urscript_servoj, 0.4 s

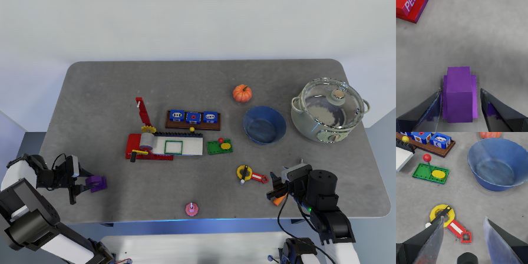R joints 1 35 36 -40 -14 -13, 237 -258 180, 72 25 -64, 34 -94 1, 40. L joints 38 101 63 -65 35 117, 261 381 57, 17 -56 -81, -96 -30 1, 40. Camera -2 3 914, 47 -1 -88, -3 -100 0
servoj([0.0236, 0.6037, 0.6250, -0.7004, -0.2497, -0.2304]) # right
rq_move(139) # right
servoj([0.6695, 1.7569, 1.0963, -1.1316, 0.6184, 2.0365]) # left
rq_move(139) # left

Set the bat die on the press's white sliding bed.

rq_move(137) # right
servoj([0.6691, 1.7448, 1.1019, -1.1477, 0.6434, 2.0328]) # left
rq_move(134) # left
